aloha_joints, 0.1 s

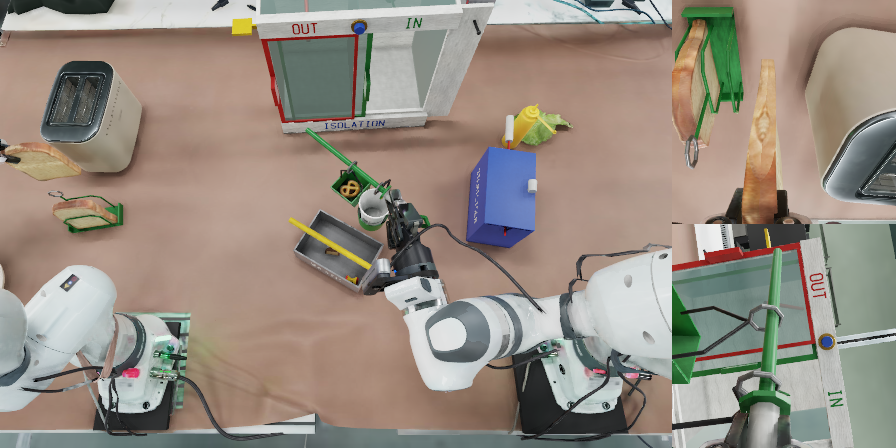R joints -53 1 143 -149 -100 97 68, 258 -73 309, 98 20 -5, 8 -17 98, 18. L joints 57 1 -10 -123 -31 100 -40, 396 758 259, 14 -58 -80, 98 18 4, 16. Camera -50 34 1037, 33 1 -94, -1 -100 -1
[0.997, 0.010, -0.169, -2.149, -0.544, 1.745, -0.695, 0.19, -0.927, 0.025, 2.492, -2.597, -1.741, 1.686, 1.194, 0.22]

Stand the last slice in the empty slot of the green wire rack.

[1.006, -0.017, -0.161, -2.214, -0.495, 1.773, -0.686, 0.19, -0.927, 0.025, 2.492, -2.597, -1.741, 1.686, 1.194, 0.00]
